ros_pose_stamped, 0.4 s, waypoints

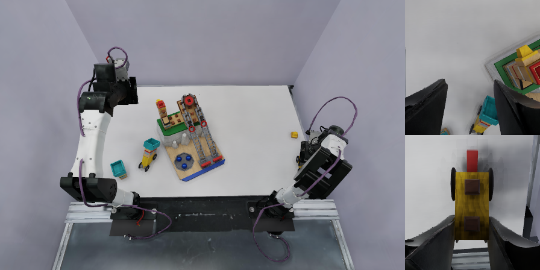R 200 -490 58, 21 -2 -98, -16 -99 -2, 31. L 382 296 329, 80 -2 -60, -2 -100 0, 56. Camera -173 14 950, 51 -2 -86, -1 -100 1
right_pose: {position: {x: 0.1996, y: -0.4896, z: 0.0580}, orientation: {x: 0.991, y: -0.083, z: 0.105, w: 0.000}}
right_gripper: {position: 0.0313}
left_pose: {position: {x: 0.3818, y: 0.2965, z: 0.3289}, orientation: {x: 0.893, y: -0.009, z: 0.449, w: 0.007}}
left_gripper: {position: 0.0561}

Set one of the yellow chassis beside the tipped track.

right_pose: {position: {x: 0.2301, y: -0.4499, z: 0.1080}, orientation: {x: 0.986, y: -0.055, z: 0.155, w: 0.014}}
right_gripper: {position: 0.0172}
left_pose: {position: {x: 0.3815, y: 0.2964, z: 0.3287}, orientation: {x: 0.894, y: -0.011, z: 0.449, w: 0.005}}
left_gripper: {position: 0.0555}
